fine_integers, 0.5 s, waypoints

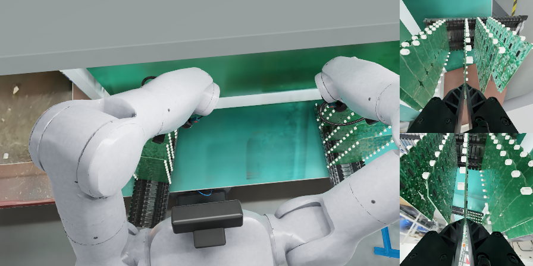R 291 -521 287, -11 -69 -71, 98 3 -19, 2. L 306 133 289, -4 52 -85, -95 24 19, 2. Camera 97 8 1117, 21 -2 -98, -11 -99 0
29094,-52085,28723,17209,19197,-8954,201,30580,13264,28905,-16462,22331,6627,189

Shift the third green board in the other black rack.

29109,-52044,28207,17210,19205,-8935,0,30600,13278,28436,-16459,22297,6647,0
